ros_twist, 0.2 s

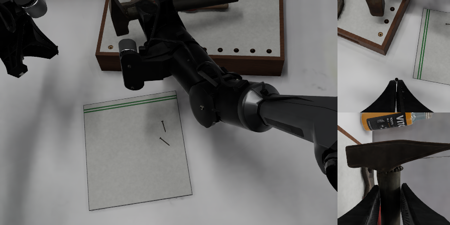R 467 124 122, 80 56 -21, 26 -2 96, 21. L 392 269 130, 16 -45 -88, -93 -36 1, 0. Camera 3 3 707, 44 11 -89, 7 -99 -9

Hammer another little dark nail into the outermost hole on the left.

right_twist: {linear: {x: 0.000, y: 0.000, z: 0.000}, angular: {x: 0.00, y: 0.00, z: 0.00}}
right_gripper: {position: 0.000}
left_twist: {linear: {x: 0.098, y: -0.079, z: -0.066}, angular: {x: -0.50, y: -0.20, z: -0.07}}
left_gripper: {position: 0.000}
